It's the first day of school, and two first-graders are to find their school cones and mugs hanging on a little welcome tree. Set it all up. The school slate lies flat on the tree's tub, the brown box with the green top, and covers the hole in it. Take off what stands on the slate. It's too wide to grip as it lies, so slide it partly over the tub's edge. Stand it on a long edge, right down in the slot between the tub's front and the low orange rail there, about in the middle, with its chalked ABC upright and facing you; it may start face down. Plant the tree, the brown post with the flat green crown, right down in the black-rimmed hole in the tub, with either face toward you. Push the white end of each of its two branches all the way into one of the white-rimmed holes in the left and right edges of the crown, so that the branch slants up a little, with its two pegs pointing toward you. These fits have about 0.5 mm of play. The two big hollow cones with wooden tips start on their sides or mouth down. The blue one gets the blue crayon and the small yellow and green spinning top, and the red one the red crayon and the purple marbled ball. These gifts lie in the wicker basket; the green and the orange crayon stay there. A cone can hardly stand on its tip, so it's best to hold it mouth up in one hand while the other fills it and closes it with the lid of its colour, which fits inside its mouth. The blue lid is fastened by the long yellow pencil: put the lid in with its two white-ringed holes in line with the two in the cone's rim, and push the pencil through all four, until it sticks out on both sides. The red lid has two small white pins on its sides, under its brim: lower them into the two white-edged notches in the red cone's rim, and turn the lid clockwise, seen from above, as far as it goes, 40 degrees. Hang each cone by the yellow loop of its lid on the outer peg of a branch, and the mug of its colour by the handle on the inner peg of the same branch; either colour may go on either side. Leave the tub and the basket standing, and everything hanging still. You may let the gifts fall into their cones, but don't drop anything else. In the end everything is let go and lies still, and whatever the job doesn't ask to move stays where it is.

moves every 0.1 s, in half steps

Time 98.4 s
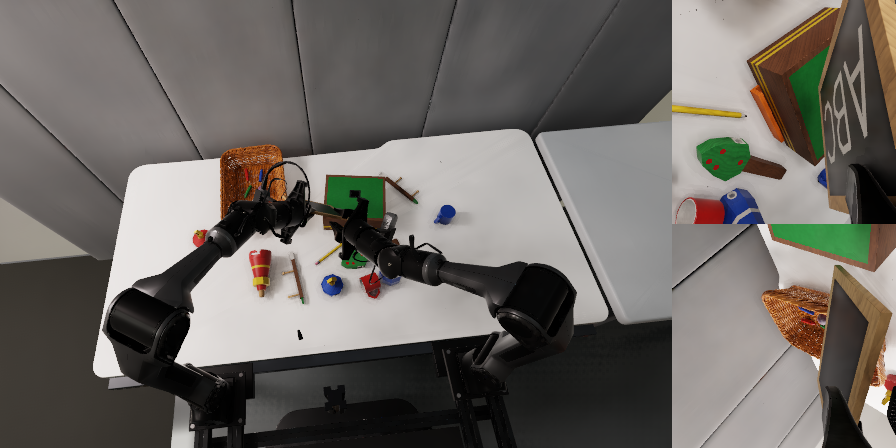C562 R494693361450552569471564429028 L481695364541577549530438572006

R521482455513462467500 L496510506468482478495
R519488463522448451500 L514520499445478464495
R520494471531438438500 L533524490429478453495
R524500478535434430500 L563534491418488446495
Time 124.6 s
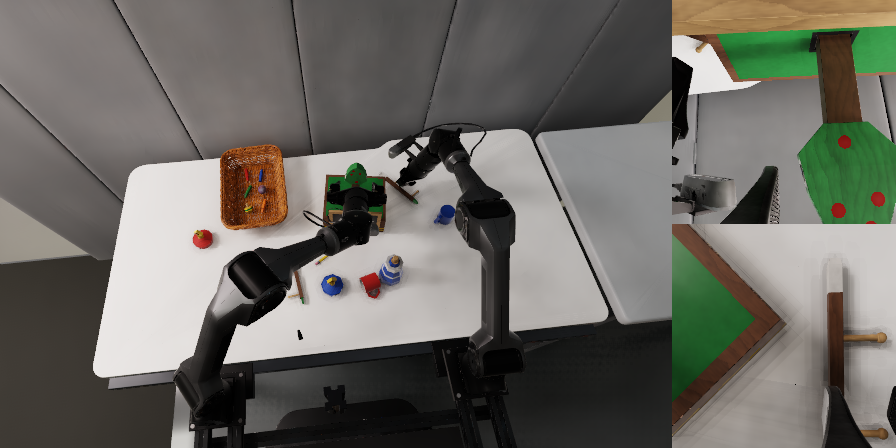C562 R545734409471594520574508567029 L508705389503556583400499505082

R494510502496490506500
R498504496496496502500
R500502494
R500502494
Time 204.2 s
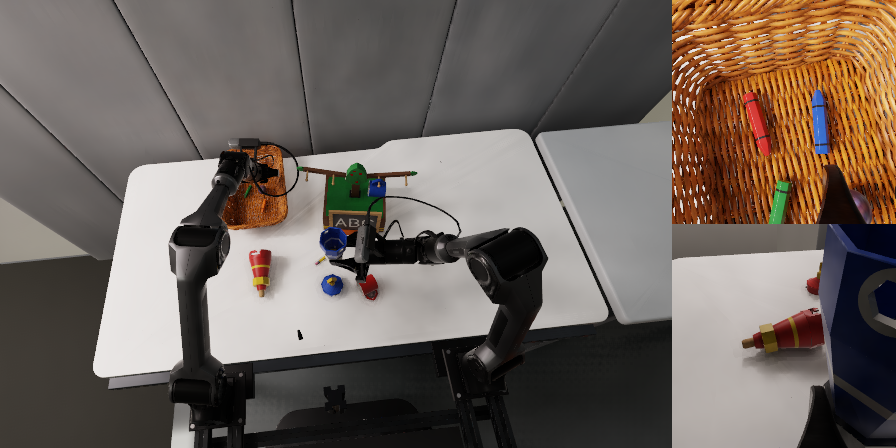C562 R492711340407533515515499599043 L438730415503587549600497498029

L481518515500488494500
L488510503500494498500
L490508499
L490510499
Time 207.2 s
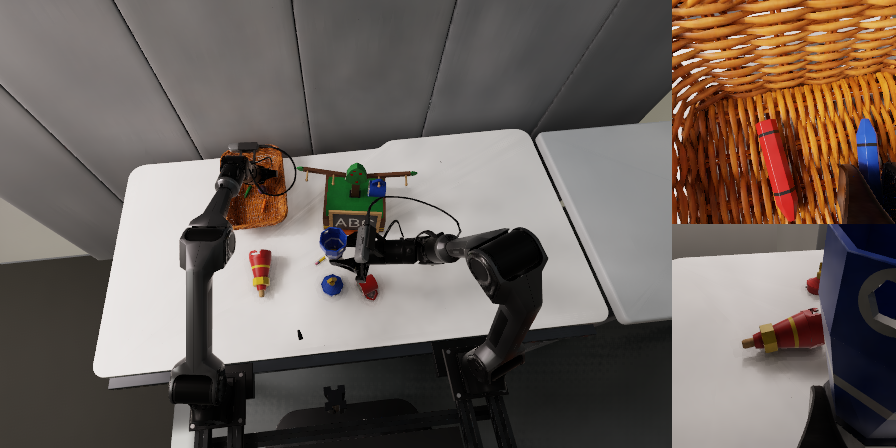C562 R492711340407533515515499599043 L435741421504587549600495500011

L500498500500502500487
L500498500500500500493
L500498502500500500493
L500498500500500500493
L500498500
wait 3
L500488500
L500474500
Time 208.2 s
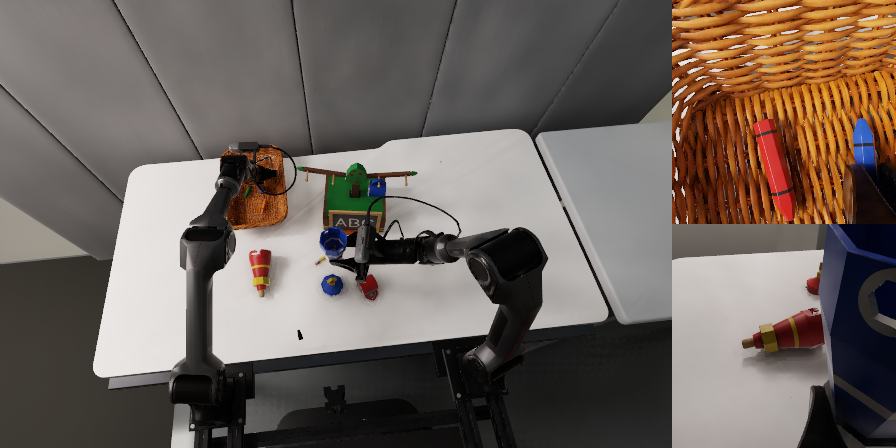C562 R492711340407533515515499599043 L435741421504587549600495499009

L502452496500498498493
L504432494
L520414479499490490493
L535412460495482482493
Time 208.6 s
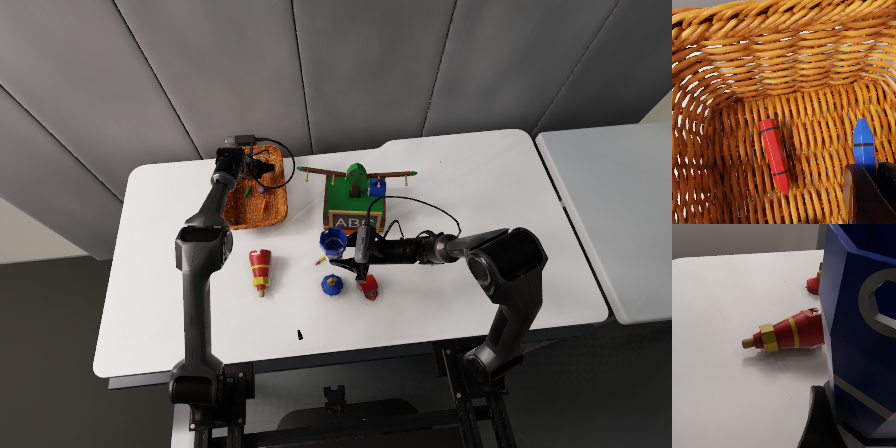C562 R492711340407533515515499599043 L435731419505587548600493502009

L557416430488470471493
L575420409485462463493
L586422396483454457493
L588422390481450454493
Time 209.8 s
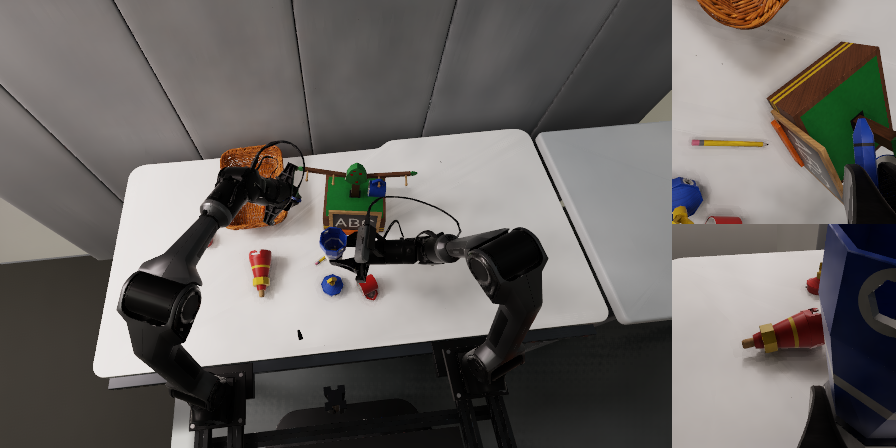C562 R492711340407533515515499599043 L471693371533587538541451577009

L593438385466456451493
L593440385465460453493
L584450390465468457493
L578458398467474463493
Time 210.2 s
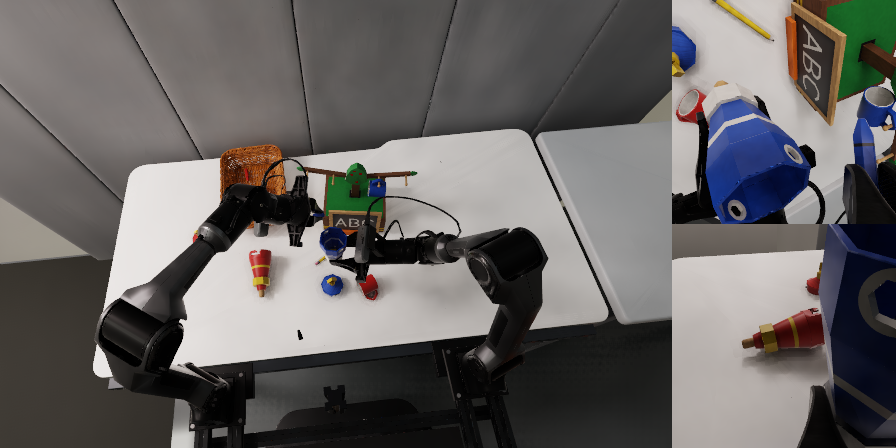C562 R492711340407533515515499599043 L488682352549581532506461592009

L558484420474482474493
L543506439479488482493
L525526466489494489493
L515536485496498494493
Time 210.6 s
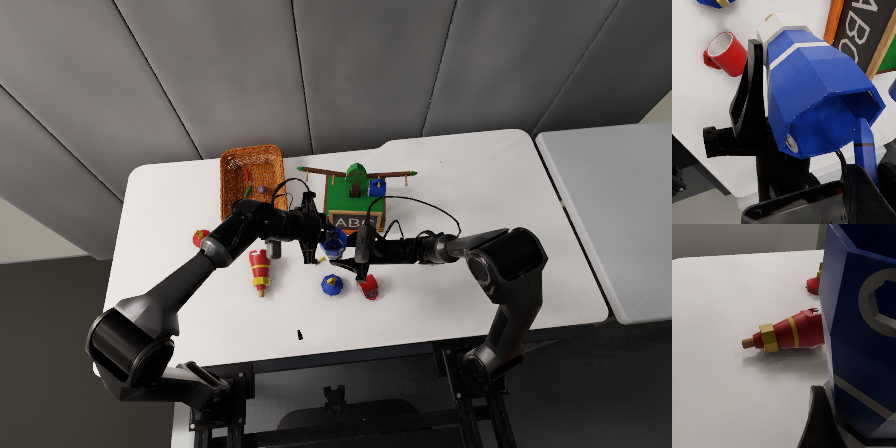C562 R492711340407533515515499599043 L494683342554580526496471596009

L510532497
L508526499
L506516498
L506512498
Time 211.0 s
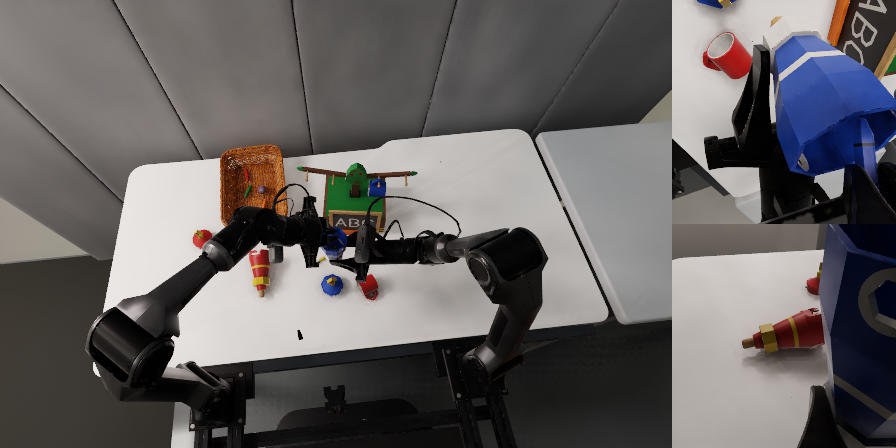C562 R492711340407533515515499599043 L494685342555579527495470595009

L504510498
L504508498
L504508498
L504508498
L504508498
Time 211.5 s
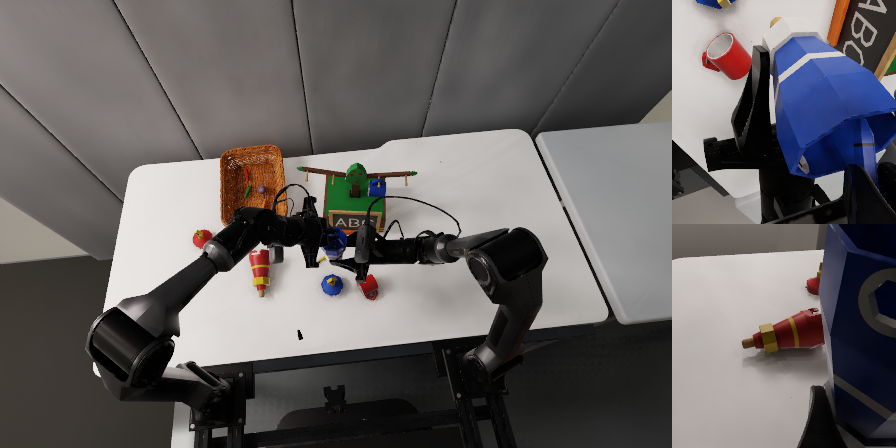C562 R492711340407533515515499599043 L495686342555579527495470595009

L504506498
L502504498
hold
hold
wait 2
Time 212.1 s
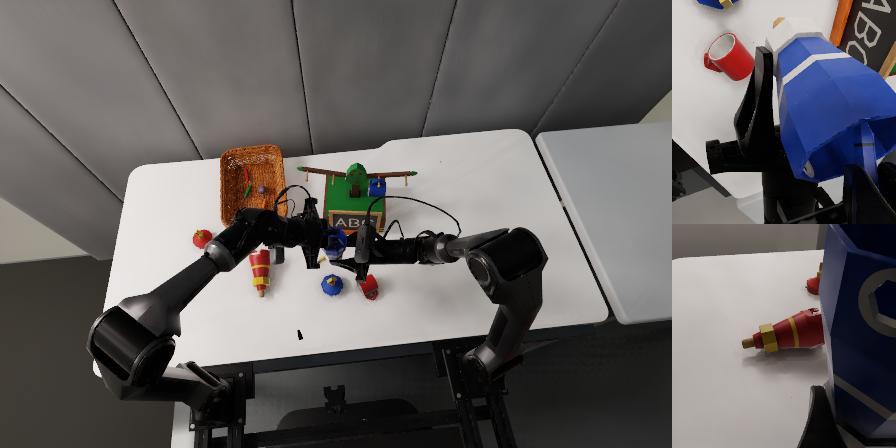C562 R492711340407533515515499599043 L495687342555579527496470595009

L500500500500500500524
L500500500500500500524
L500500500500500500516
hold
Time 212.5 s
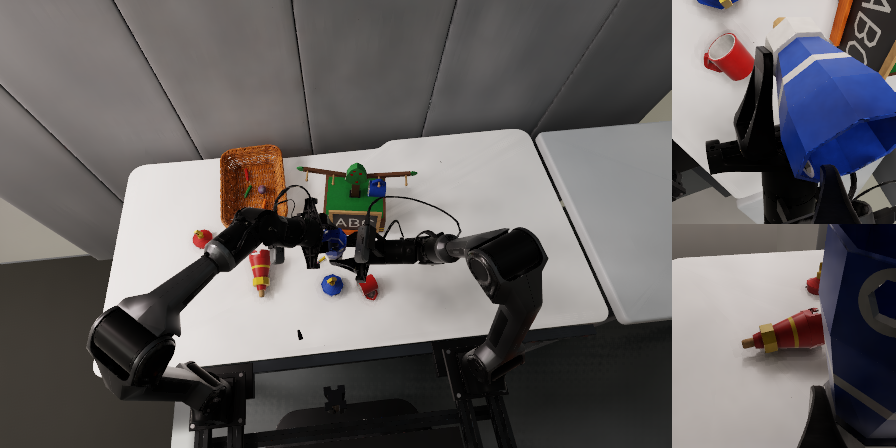C562 R492711340407533515515499599043 L495687342555579527496470595031

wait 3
L500498500
L498496498
R502500500 L490488495502502502500
R502500502 L485482491504506502500
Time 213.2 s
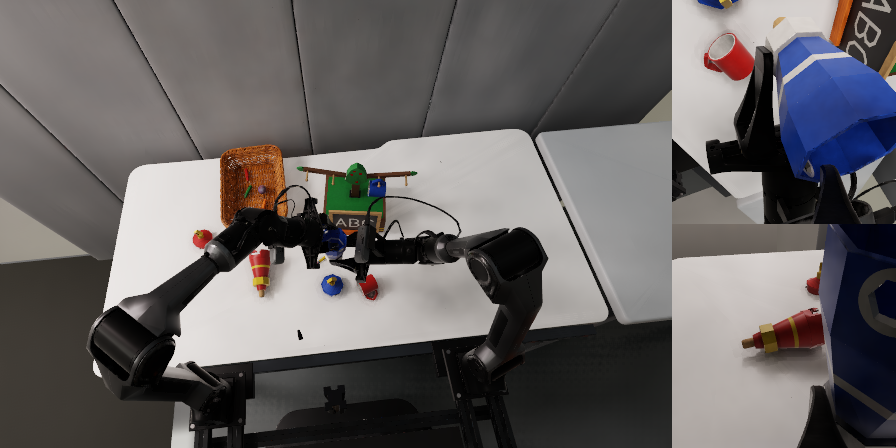C562 R492711340407533515515499599043 L495686342555579527496470595031

R513502517500504500490 L479490484514522507508
R524500530500510500490 L475498482525538514508
R552502556500520500490 L479524482539558521500
R573502576500528498490 L485542485546572524500
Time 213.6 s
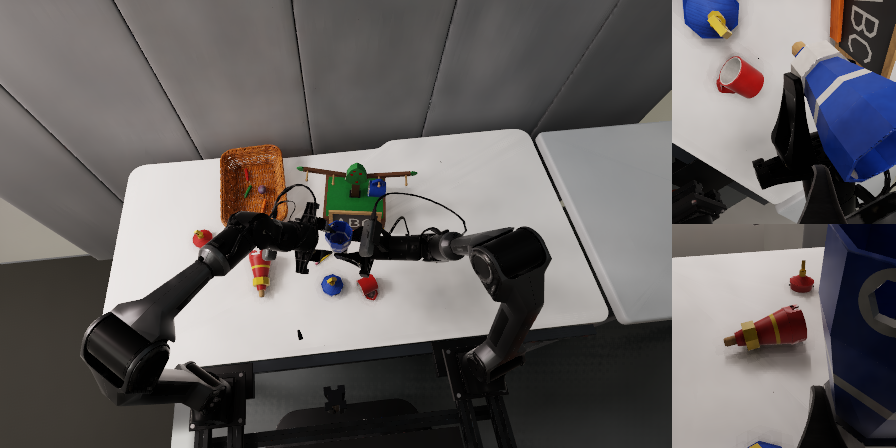C562 R497711346408533522522499597043 L492688339555580525522458588039

R588502585500534498490 L489552489554580526500
R594502585498534500490 L490556495558582526500
R581504568498528498490 L492562499560582527500
R566504551498522498490 L492562499560582527500
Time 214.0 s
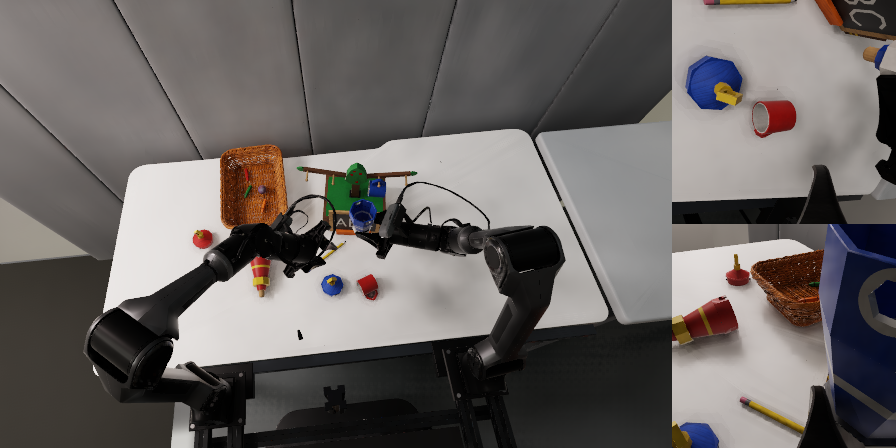C562 R510710360413533538540499592043 L492698336556580523564442550039

R538504525500512498490 L492562501558582528500
R519504509 L492560501558584528500
R508504501 L490560501558584528500
R506504500 L490560499556584528500
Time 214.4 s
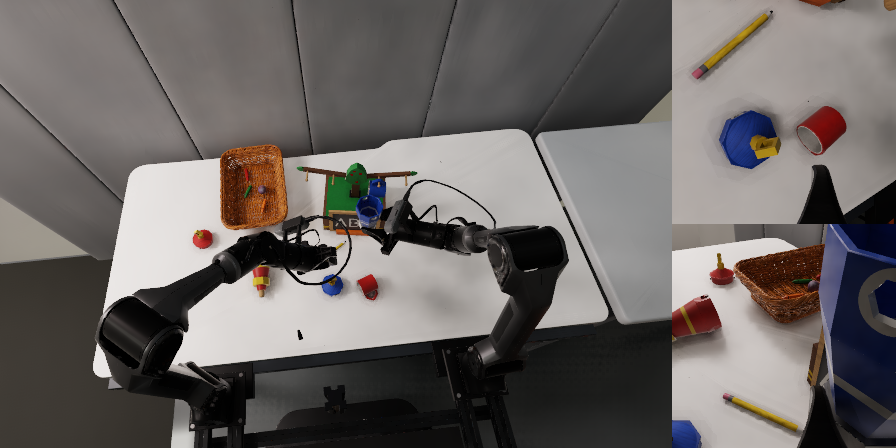C562 R513711362415533541543499590043 L491709335554581521584446494039

R506504500 L490560499556584530500
R504504498 L490560497554584530500
R502504498 L492558493552586530500
R500504498 L495556488552588530500
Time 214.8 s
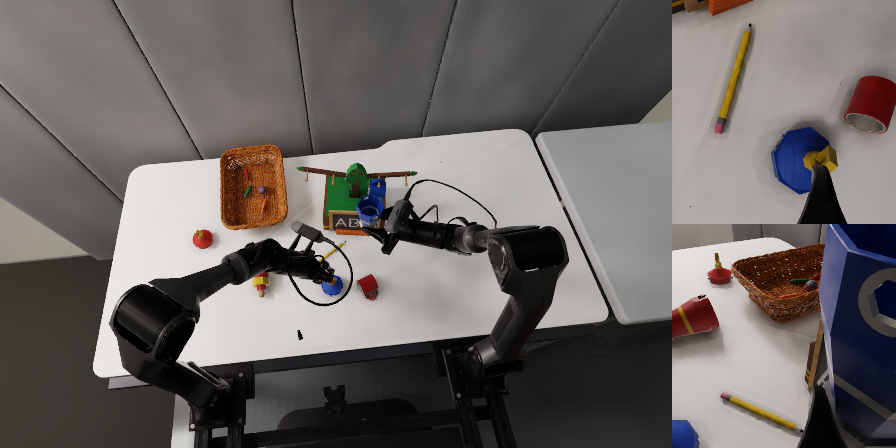C562 R514711362415533542544499590043 L490719334550584520575469441039

R500504498 L495554486548586528500
R500504498 L495550486544584527500
L495540488535568521500
L497530488527552516500
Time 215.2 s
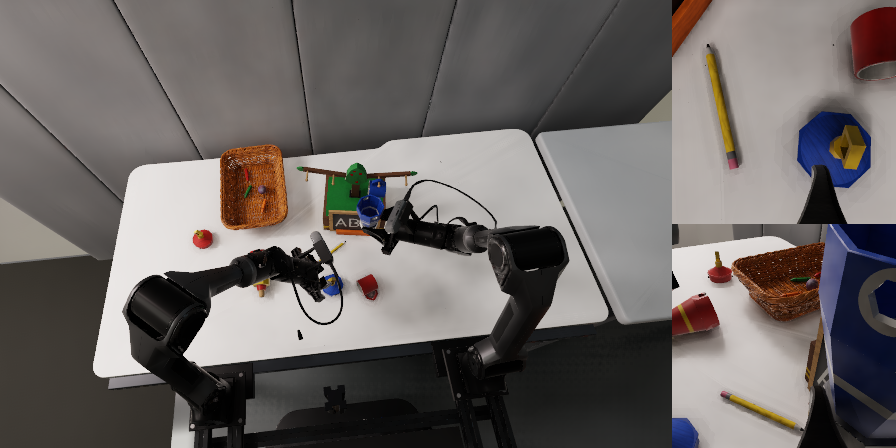C562 R514711362415533541543498590043 L489727332547586518543496410039

L499516492515530509500
L500508496506514504500
hold
hold
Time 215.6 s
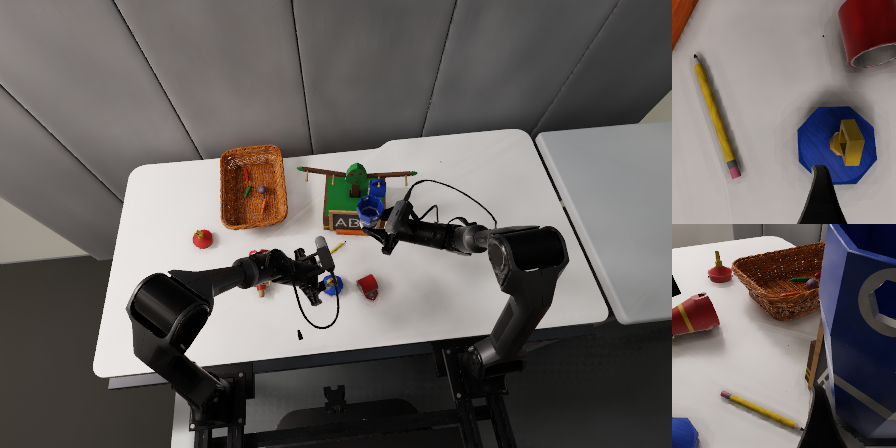C562 R514711362415533541543498590043 L489728331546587518535501406039

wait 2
L508510503
L516520505500500498500
L523532510
L531536516
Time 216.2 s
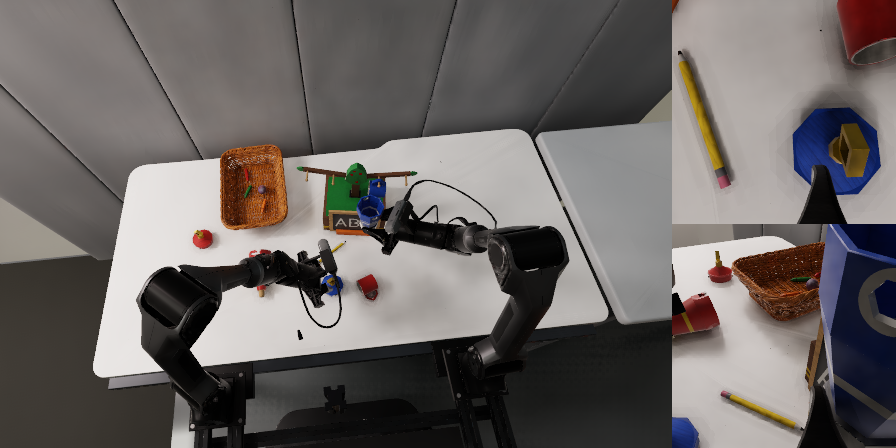C562 R514711362415533541543498590043 L490733331546587516534500406039

L527532516
L523526514
L515514511
L511506509
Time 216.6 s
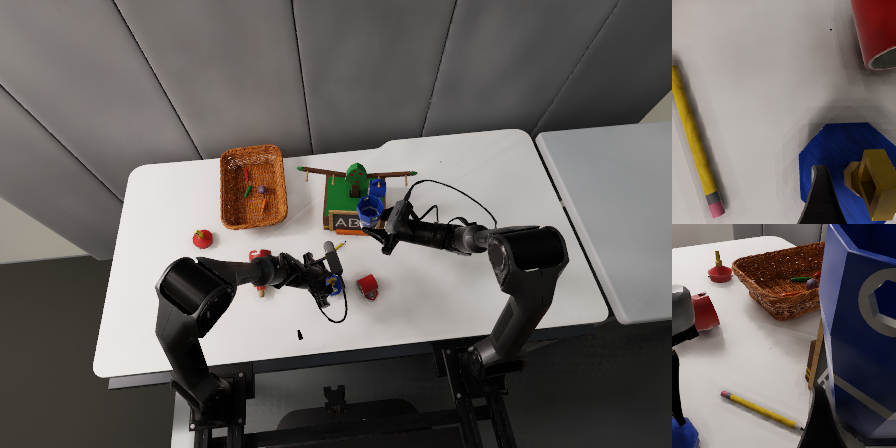C562 R514711362415533541543498590043 L493738332546587517534501406039

L508500507
L506496506
L506496506502498498467
L506494506500498498467
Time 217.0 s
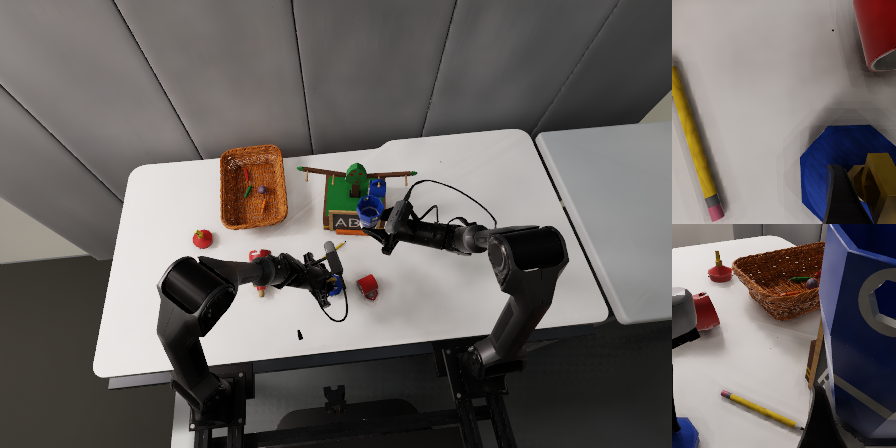C562 R514711362415533541543498590043 L494738333547587518535501406020

L506496506500498498482
L502502502500500500493
L500500500500500500493
L500500500500500500493
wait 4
L500488500
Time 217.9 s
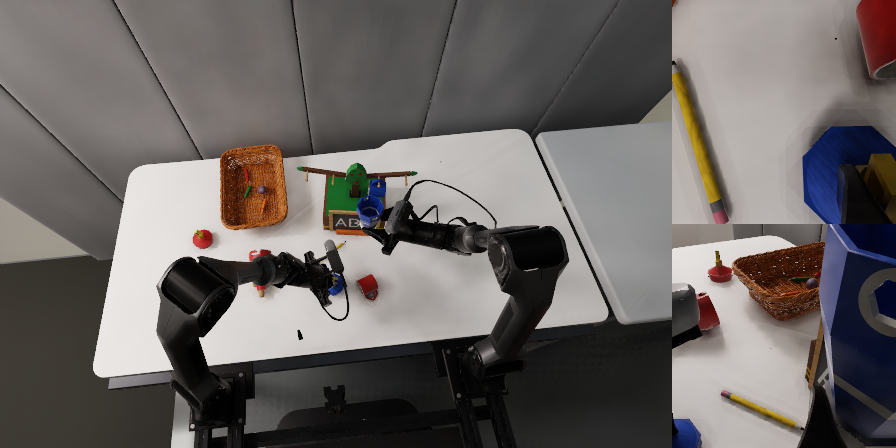C562 R514711362415533541543498590043 L494737333547586518536501407015

L502476500
L504450500500498498490
L508422503500498494490
L510392507499494490490
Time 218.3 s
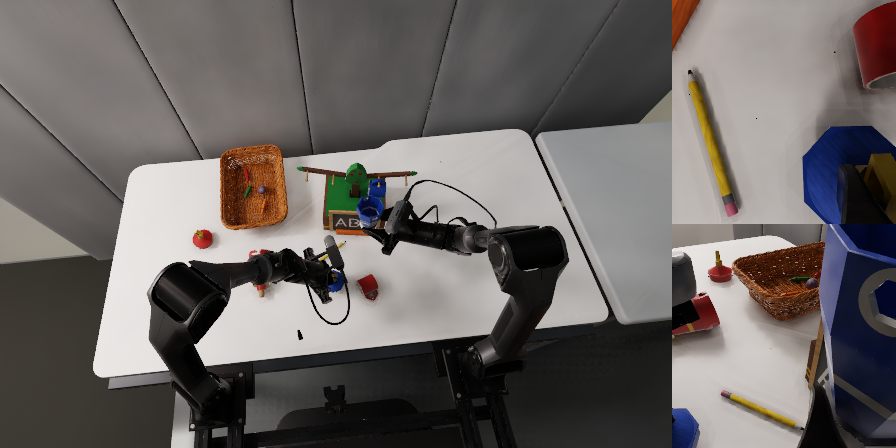C562 R514711362415533541543498590043 L494731334547586519537500407015

L507374511497492488490
L505360518497488488490
L500350524497484490490
L496346530496482494490
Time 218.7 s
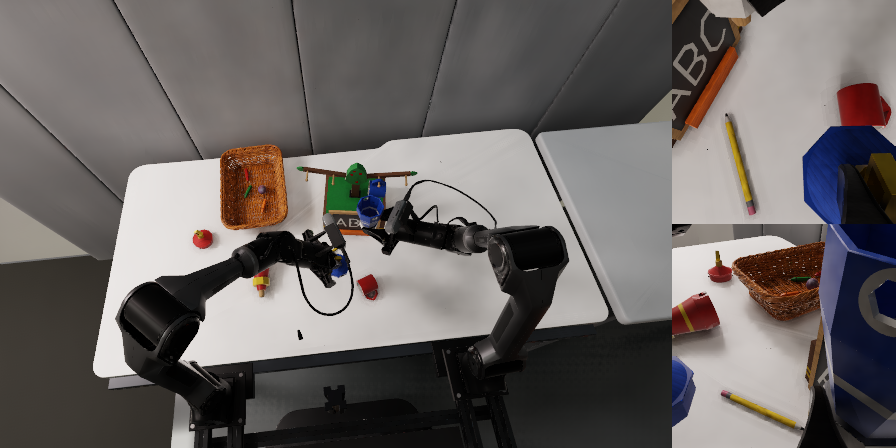C562 R514711362415533541543498590043 L497708337552583521542497409015

L492344529498480498490
L488348523500476504490
L487352519501472508490
R487498489500494502490 L485376509501472508490
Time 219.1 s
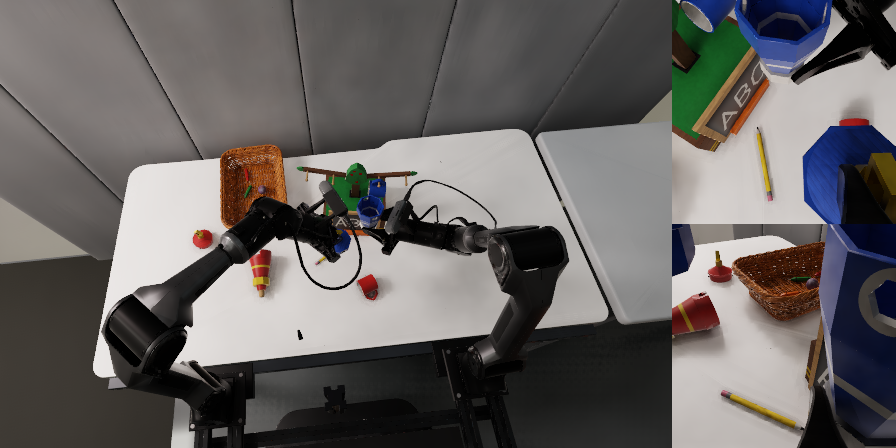C562 R514711362415533541543498590043 L497685342547584527552498415015

R472498478500490502490 L484396503501472508490
R443498454500480502490 L486434499502480506490
R417498430500470502490 L488458497502486502490
R406496413500464502490 L492478497502494500490
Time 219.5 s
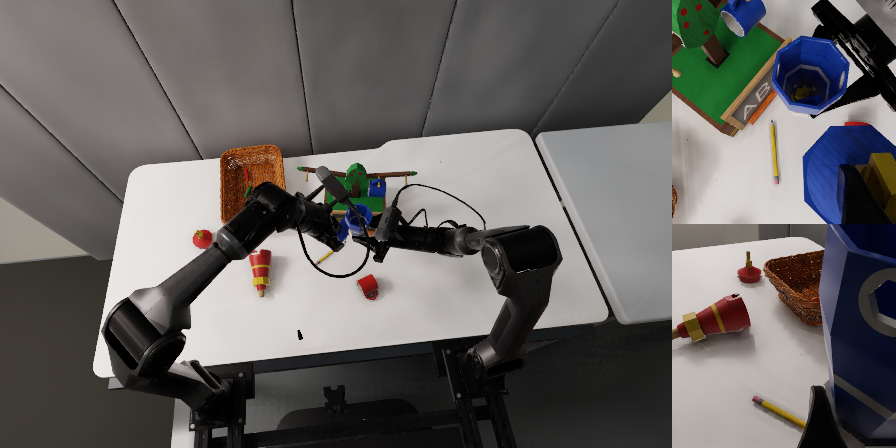C562 R505711354411533531533499594043 L496676343541586531560500420015

R405496405500464502490 L494484498
R426496418500470502490 L496488498
R445496434500476502490 L496494498
R469494464500486502490 L496500498
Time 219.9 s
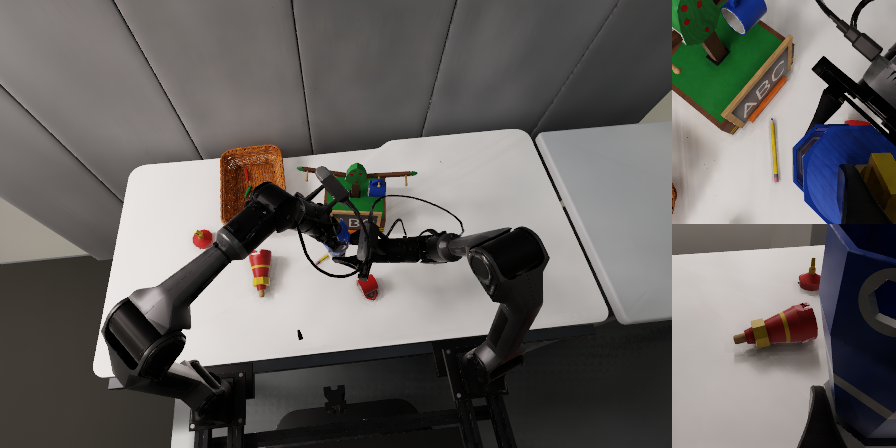C562 R494711342407533516517499599043 L495676343540586530561500421015

R485494483500494502490 L496504500
R492494493
R494494498 L498492502504498496490
R496494498 L498488502504498496490
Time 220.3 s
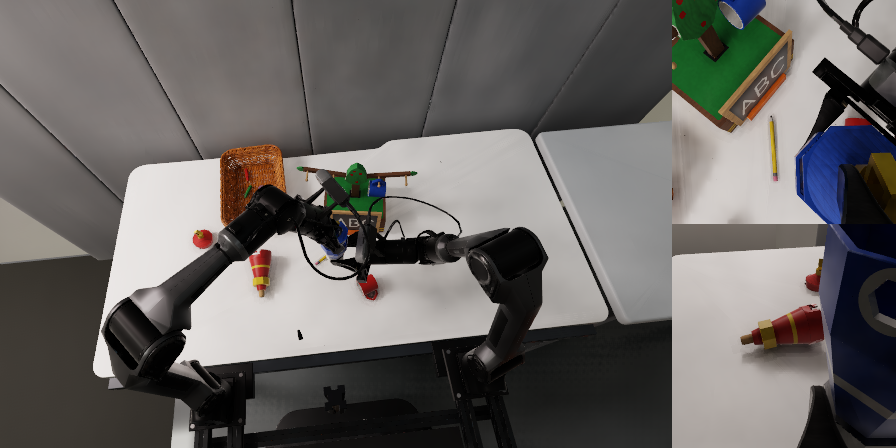C562 R493711340407533515515499599043 L495678343540586530561500421015

R496494498 L498488500
R496494498 L498488500
R496494500 L498488500
R498494500 L498490502
R498496500 L498492500
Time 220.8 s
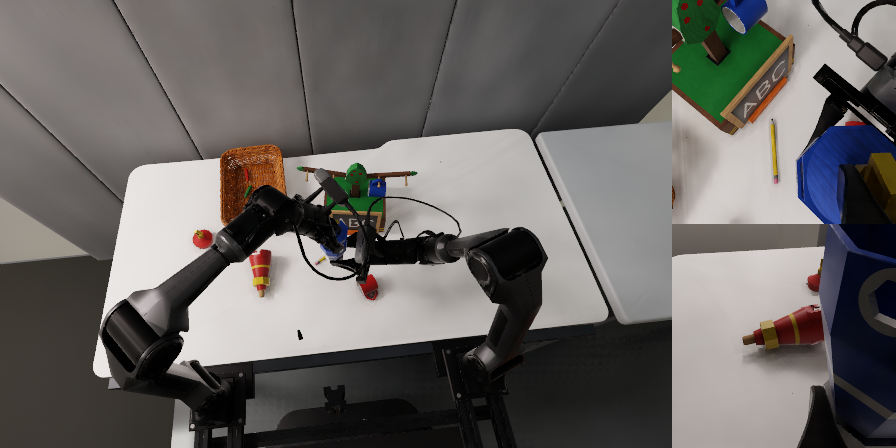C562 R493711340407533514515499599043 L495677343541585532561500421015

R498496502
R500496502
R500496502
hold
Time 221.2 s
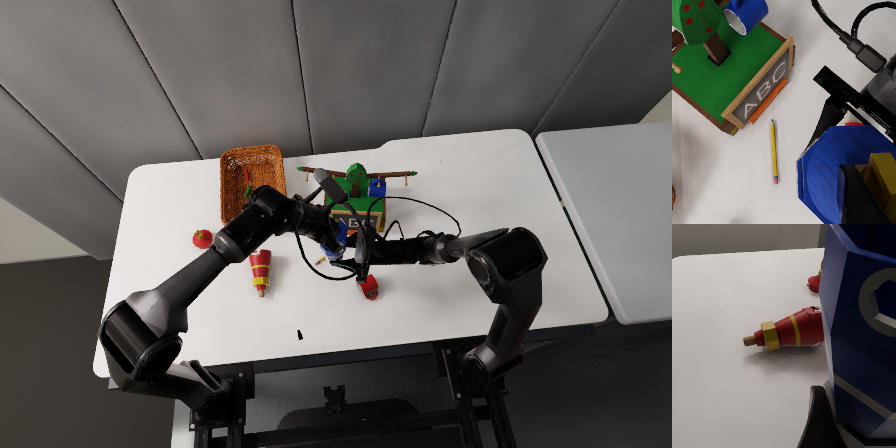C562 R492711340407533514515499599043 L495676343541585532562500421015

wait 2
L498508498
L498514498
L498512498
L498510500
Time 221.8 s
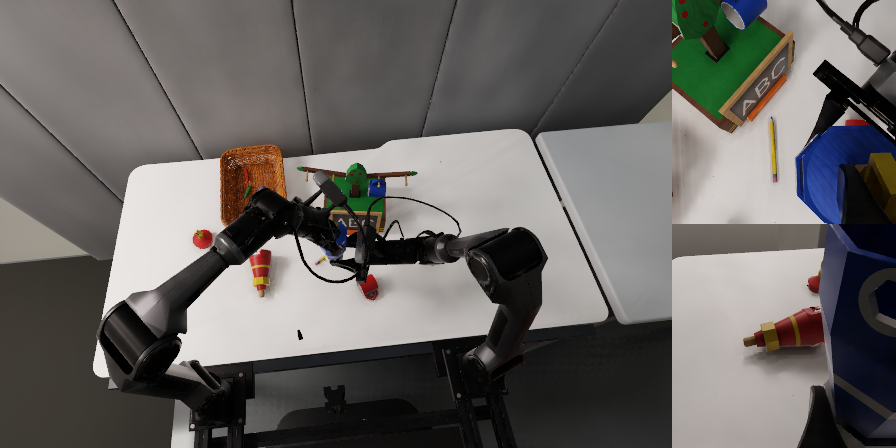C562 R492711340407533514515499599043 L495678342541585532562500421015

L498512500500502500490
L496514500
L496512500
L498510502
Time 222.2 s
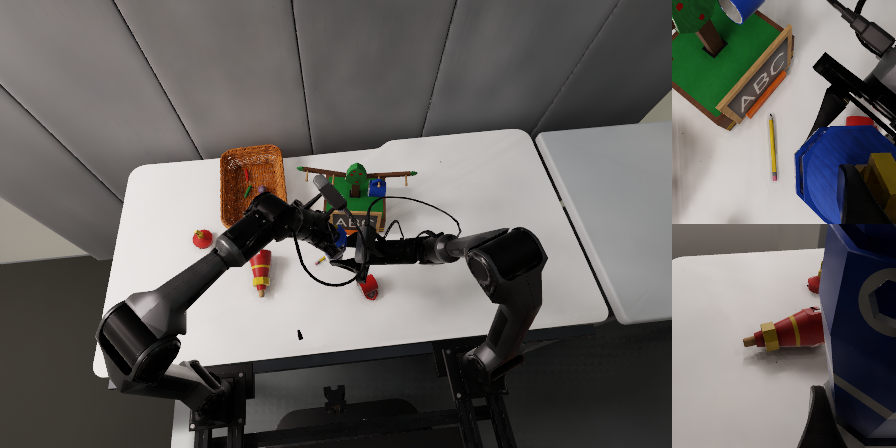C562 R492711340407533514515499599043 L495681342541586531561500421015

L498504502
hold
hold
hold
hold
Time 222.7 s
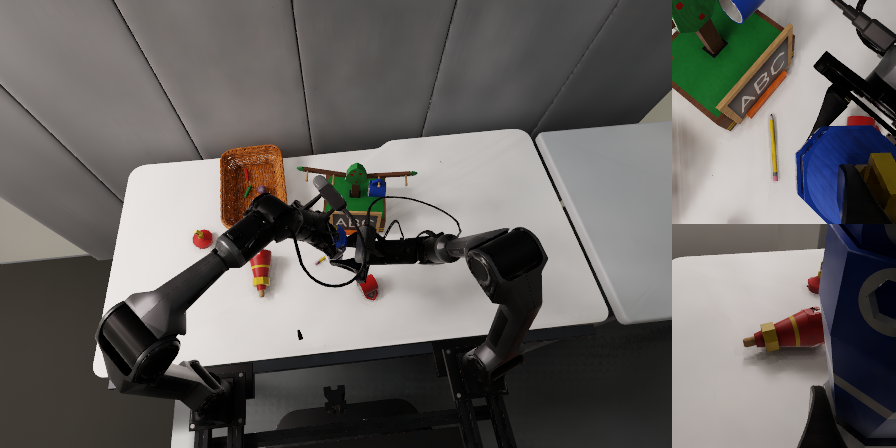C562 R492711340407533514515499599043 L494681342541586532561500421015

hold
hold
hold
hold
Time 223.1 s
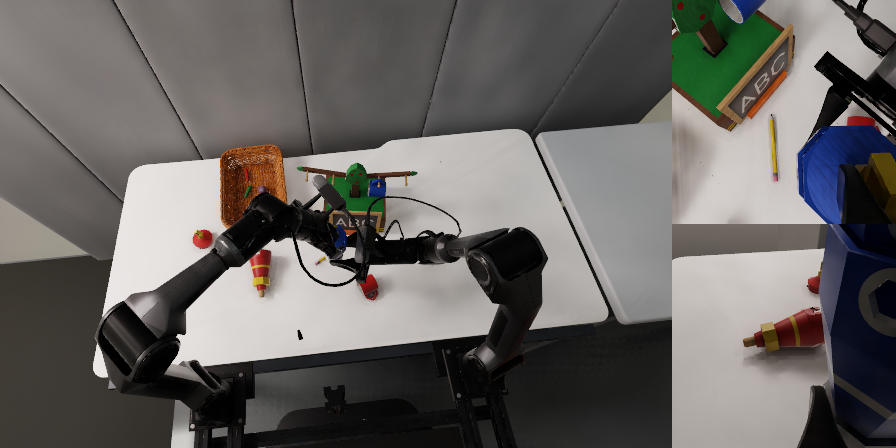C562 R492711340407533514515499599043 L494681342541585532561500421015

L500502502
L500504502498500502490
L502508502
L502510500
L502516500
L502522500
L502524502
L502526502
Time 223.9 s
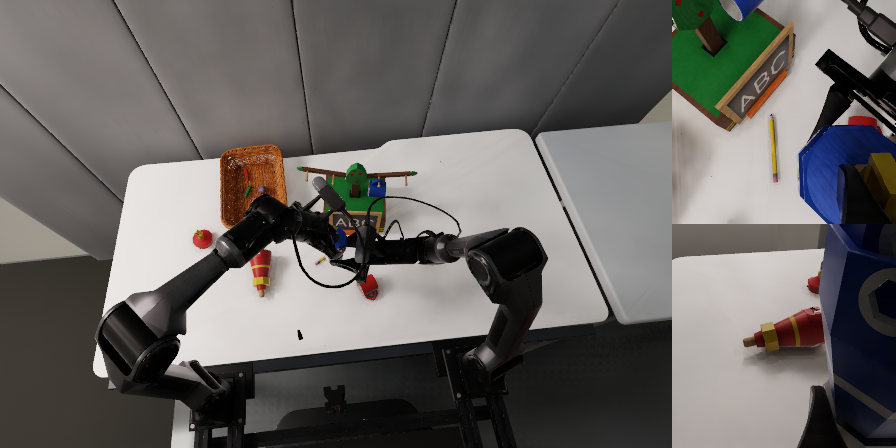C562 R492711340407533514515499599043 L494683342541585532561500421015

L502524502
L502522502
L502518502
L502514500
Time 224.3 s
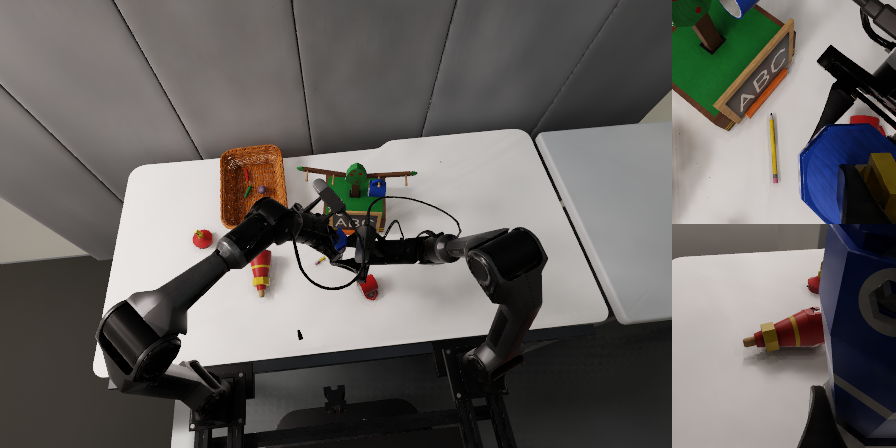C562 R492711340407533514515499599043 L494684342541585532561500421015

L502512500
L502510500
L502510500
L502510500
L500508500
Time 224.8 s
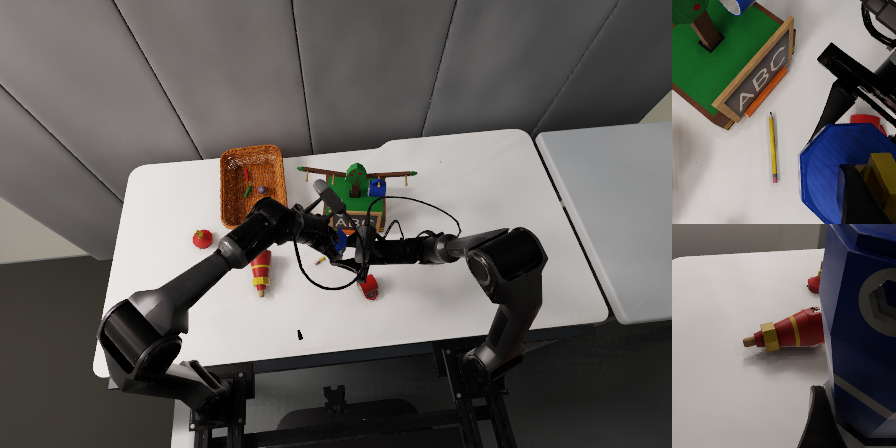C562 R492711340407533514515499599043 L494685342541586531561500421015

L500504500
L500504500
L500504500
L500504500
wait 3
L500502500500500500522
L500502500500500500522
L500500500500500500515
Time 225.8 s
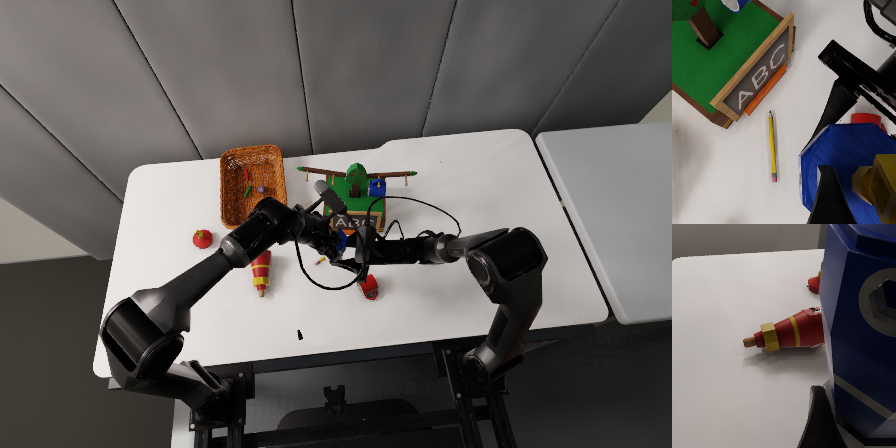C562 R492711340407533514515499599043 L495686342540586531561499421034

hold
L500496500
L500496500
L500496500
L498494498
L498492498
L492482493
L487470489
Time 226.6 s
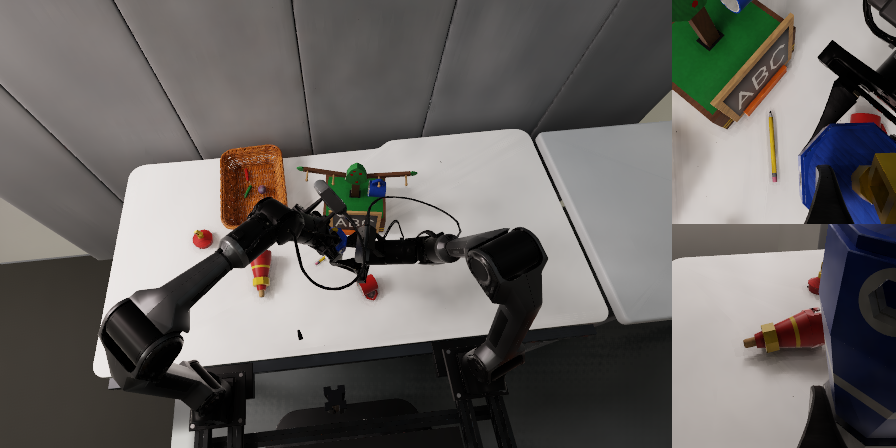C562 R492711340407533514515499599043 L494685342541586531561499421035

R502502500 L481460487
R504502498 L477454484
R525506492492506501490 L483462489
R547512483486510503490 L486472493
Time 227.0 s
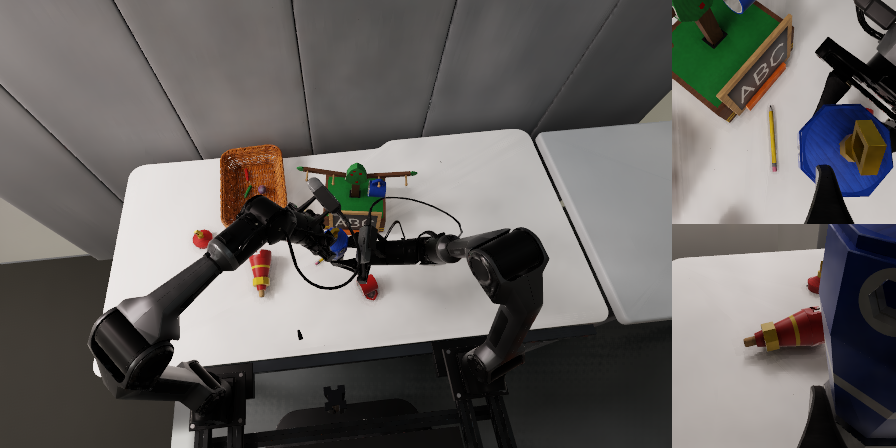C562 R494711339407533515516501599043 L492680340541586531561499421035

R577528460471518506490 L492502501
R595540441463522507490 L495524510500498502500
R592540419468520500490 L495566520498498504495
R581534410479516492490 L492600527498498506495
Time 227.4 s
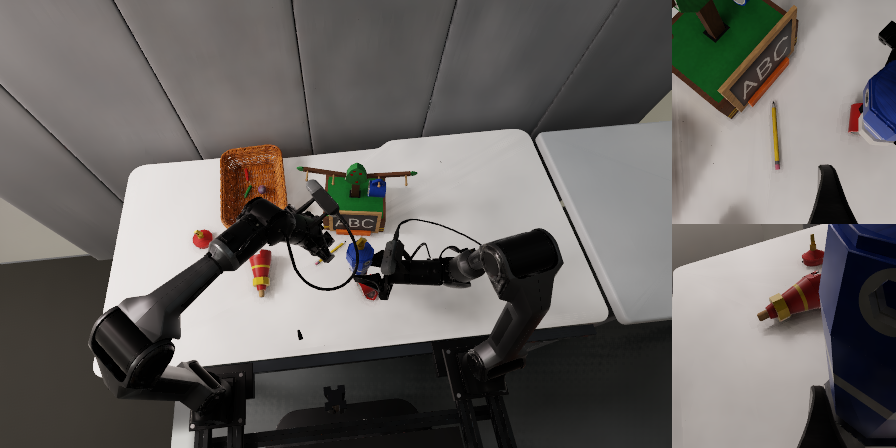C562 R508717329408535519527519594043 L490686341539587530562500421032

R560512422503508484490 L487632533495498510500
R547494441524502480490 L481644535495498510500
R532482472534500480490 L478648532493498512500
R525482492533500482490 L474650530493498512500
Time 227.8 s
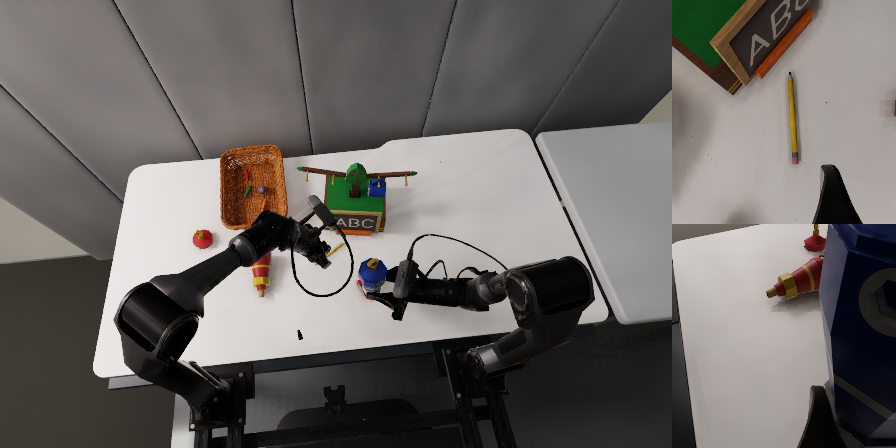C562 R515715321411539524530508595043 L487707345534590528563500422031

R516492499519500487490 L472642526493498512500
R510502499509500493490 L472634520493496512500
R506510494 L477606514495498508500
R504510494 L481582511496498506500
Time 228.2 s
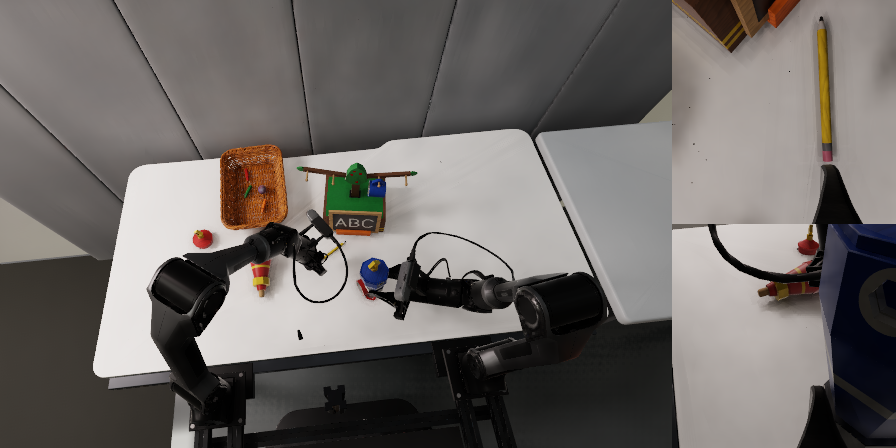C562 R516712322413540528530498595043 L482730348527593523564501423031

R504510494 L489546507
R504510494 L496520504
R504510494 L498506500
R504506496 L498504500
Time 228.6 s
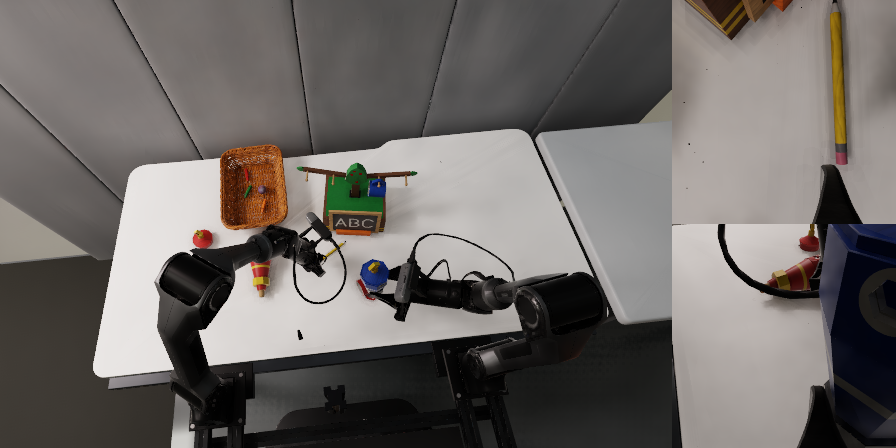C562 R517713321413541528529498596043 L481735349526594523564501423031

R502504500 L498504500
L498504498
L498504498
hold
hold
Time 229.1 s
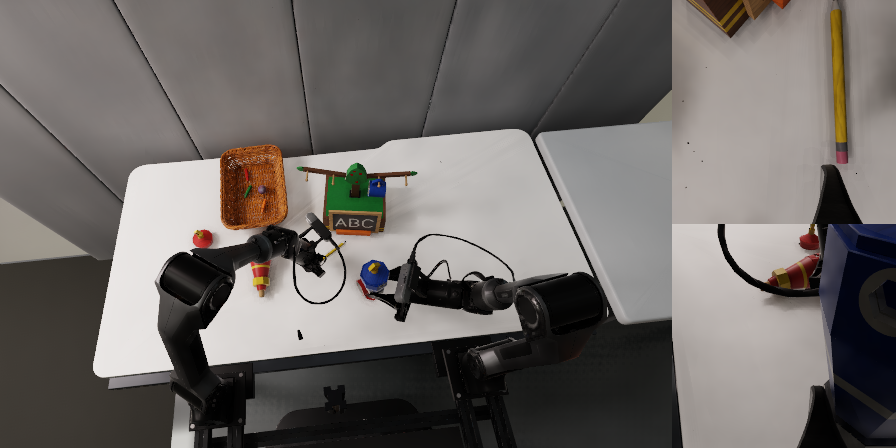C562 R517714321413541528529498596043 L481735349526594523564501423031

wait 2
L504510502
L506522504
L509534509
L513540511
